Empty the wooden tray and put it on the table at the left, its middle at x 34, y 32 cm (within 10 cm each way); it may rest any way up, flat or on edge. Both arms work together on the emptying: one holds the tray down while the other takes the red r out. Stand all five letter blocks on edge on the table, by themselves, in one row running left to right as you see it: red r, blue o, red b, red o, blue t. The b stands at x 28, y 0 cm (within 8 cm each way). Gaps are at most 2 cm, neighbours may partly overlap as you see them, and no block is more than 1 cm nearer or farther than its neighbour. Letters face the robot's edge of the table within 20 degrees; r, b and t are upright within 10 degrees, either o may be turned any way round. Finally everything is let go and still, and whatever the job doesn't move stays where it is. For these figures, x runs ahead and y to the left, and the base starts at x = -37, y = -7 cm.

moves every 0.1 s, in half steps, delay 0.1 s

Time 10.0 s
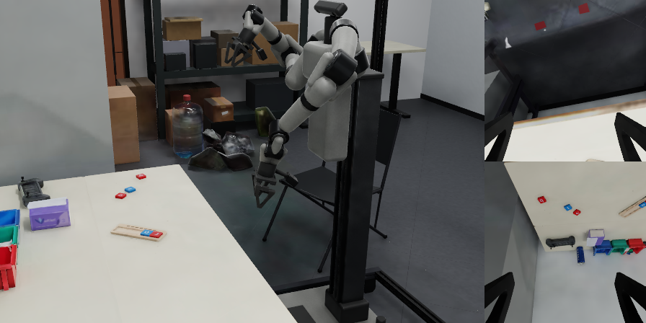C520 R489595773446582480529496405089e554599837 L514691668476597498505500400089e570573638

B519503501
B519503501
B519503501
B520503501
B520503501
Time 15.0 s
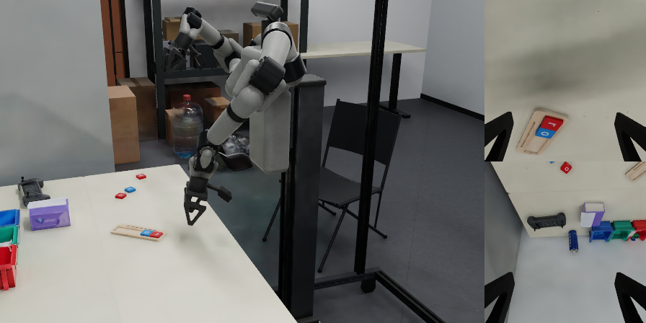C520 R432595741447582478532496405089e495599807 L460691637477597498508500400089e517573609

B520503501
B515503501
B510502501
B505501500
hold
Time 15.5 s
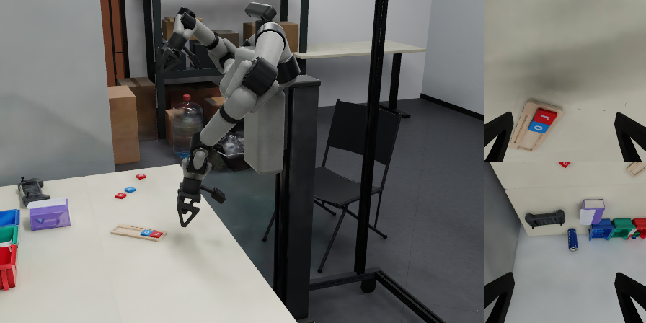C520 R428595738447582478532496406089e491599805 L456691635477597498508500400089e512573606

hold
hold
R491526507491502495460 L483504505499508496460
R483552517483504489460 L467510509499516491460
R480568527480506486460 L452512514502520490471
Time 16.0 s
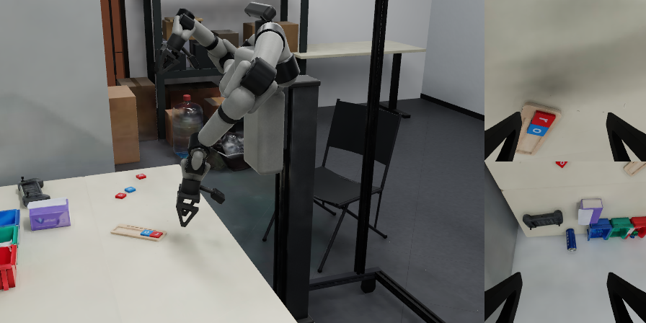C520 R427596738448582476532493406075e491599805 L456691634478598497507499400075e512573606

R492542516488504491460 L472508519504514495492
R491542514488504493462 L477510517502514494500
R486554514482504491478e517542495 L470512517502516490500
R480570525480506486500e515554493 L455512518500520489500
R488524515486502497500 L470506519502514494500
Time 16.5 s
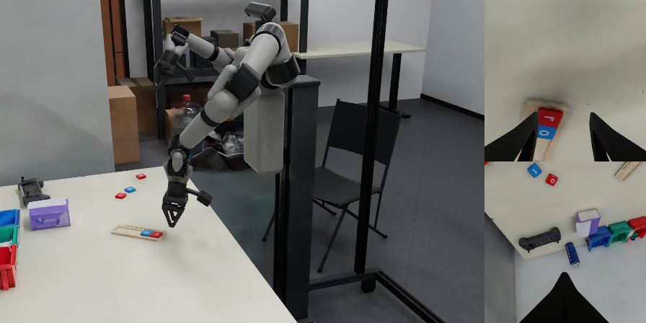C520 R422614743458584465525474407000e498607805 L446694635486599499492497400045e501578611

R487520512485502499500 L476510519503514492500
R484546515482504491500 L473514516502518490500
R480566525480508486500 L455512518501520492500
R487532519485506494500e503540486 L473506522502512494500
R485530518485504494500e498544482 L475510521503512492500
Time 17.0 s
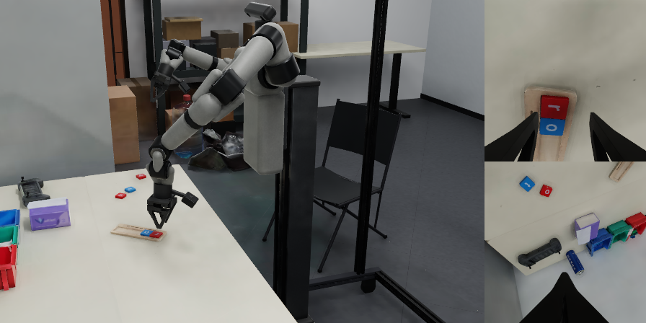C520 R418626747463581455519459411000e500615803 L438696637492600499478498402045e490583617

R480540518481506493500 L470514517502518488500
R476560525478508490500 L457514518502520490500
R485534518485506494500 L475506523502514494500
R486530516485504494500 L493512519503506497500
R481542517481504493500 L505518510
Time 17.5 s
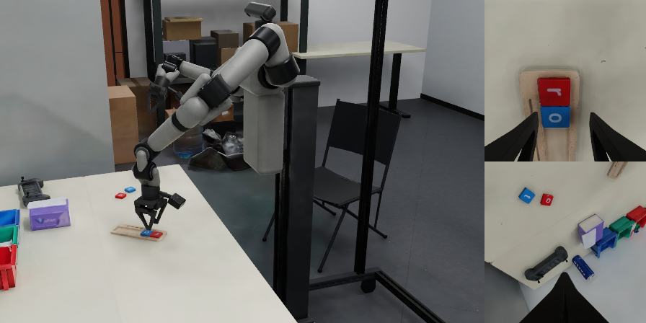C520 R414637751466578447511447416000e500624799 L431698639498600499466498406045e483587624

R475564527477508487500 L502522505
R488534517486506493500 L501512509
R484530513485506495500 L498504510
R480544514482506491500 L497498509
R478562520480508486500e483514488 L497498508
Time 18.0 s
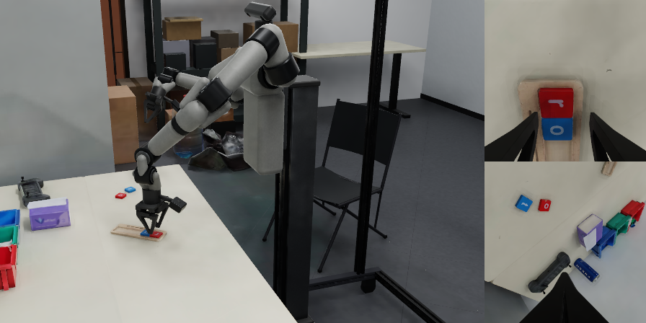C520 R410649755471571436503434425000e497630795 L432702639500600499466499406045e482590625

R482556498480512484500e493506495 L497498508
R481552476481516482500 L497498509
R488532481488510487500 L497500508
R491520471494512487500
R491516450495518483500
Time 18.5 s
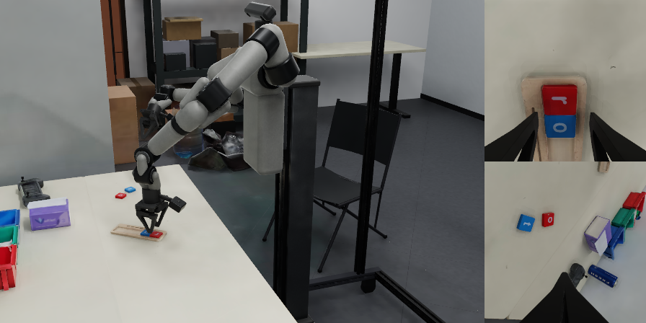C520 R406662752473566430485425436000e495633792 L432702640500600500466500406045e482590625

R504520437495514483500e517498506
R507526441496514482500e516502502
R502524437499516480500
R503518433498514482500
R502516435496516482500
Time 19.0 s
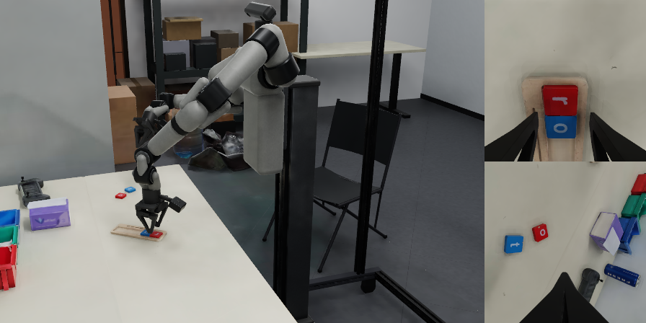C520 R404667737473568432464428441000e497634792 L432702640500600500466500406045e482590625

R499518432496518482500
R499514432495516483500
R496512435497516484500
R494516436498518482500
R495512437497516484500
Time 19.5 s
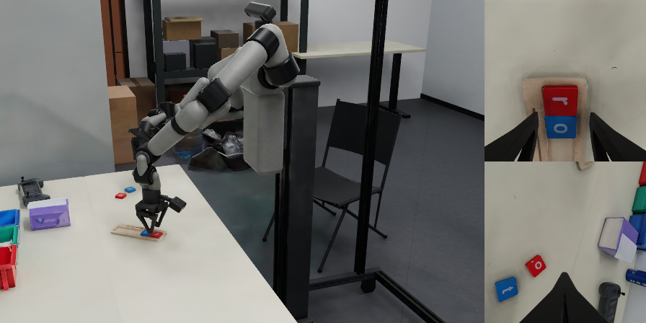C520 R404673720475571434442434452000e497639788 L432702640500600500466500406045e482590625

R493510438499516485500
R492512433499518485500
R492508433497516486500
R492508435497516486500
R490510435497518484500
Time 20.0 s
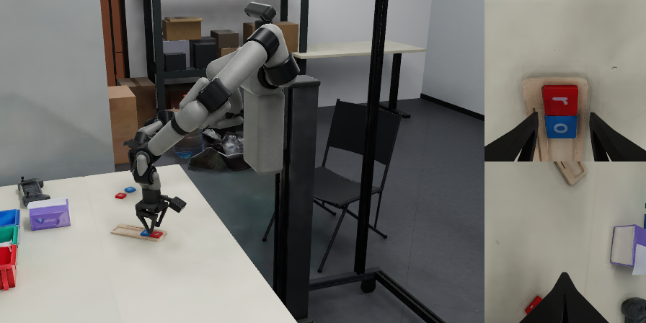C520 R404679704478573436425445463000e494644779 L432702640500600500466500406045e482590625

R492510435497518484500
R489510436497518484500
R487514436498518482500
R490516439498518482500
R488514438497518484500
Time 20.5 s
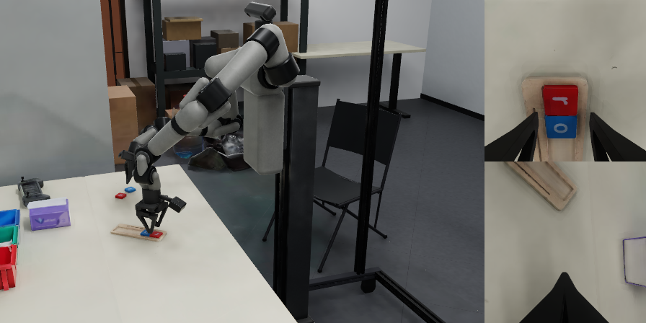C520 R403683686480576437412458476000e489649767 L432702640500600500466500406045e482590625

R490516435496520482500
R492516435496518482500
R492514435497518484500
R491514433498518482500
R491514433497518484500
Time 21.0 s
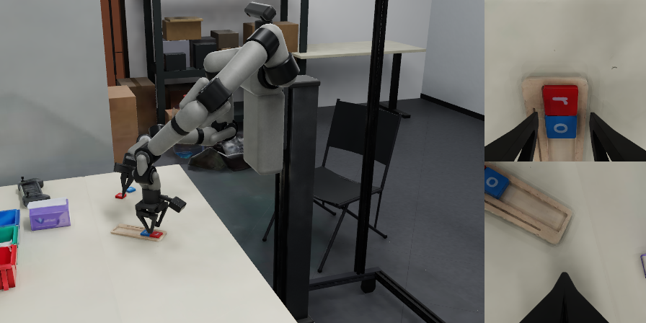C520 R402688670484577439404474492000e485652752 L432702640500600500466500406045e482590625

R487516436497520484500
R487516438495520483500
R490516445497518484500
R489504471498510493500
R490508481498510495500
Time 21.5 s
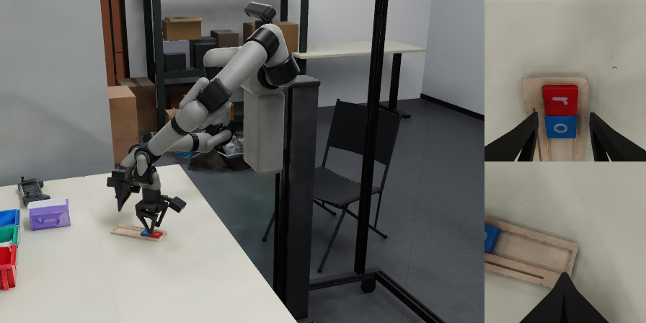C520 R402693657488578439401490506000e481652738 L432702640500600500466500406045e482590625

R490520486499514491500
R495526483500514489500
R491516488499512491500
R488510491498512493500
R489506496499508497500
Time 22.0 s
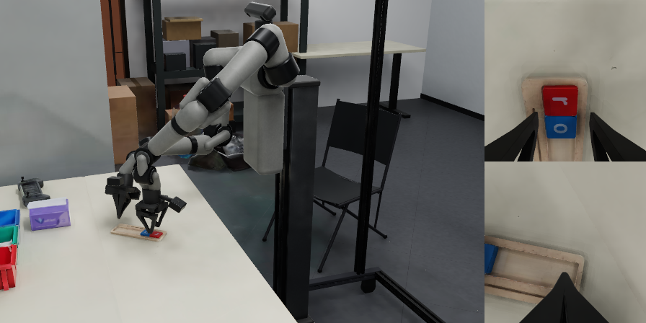C520 R402698652490579439401499514000e480651731 L432702640500600500466500406045e482590625

R494506498
R493508502
R493512502
R495512502
R496510501
